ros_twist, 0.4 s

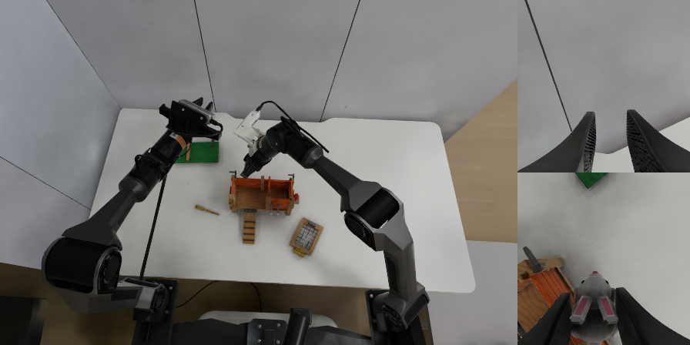R 376 66 161, 16 34 -93, 86 -51 -5, 30. L 456 189 312, 90 -36 -23, -39 -92 -9, 23. Camera -32 36 968, 42 1 -91, 4 -100 1

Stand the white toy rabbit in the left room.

right_twist: {linear: {x: -0.131, y: 0.021, z: -0.030}, angular: {x: -0.05, y: -0.01, z: 0.03}}
right_gripper: {position: 0.026}
left_twist: {linear: {x: 0.000, y: 0.000, z: 0.000}, angular: {x: 0.00, y: 0.00, z: 0.00}}
left_gripper: {position: 0.023}
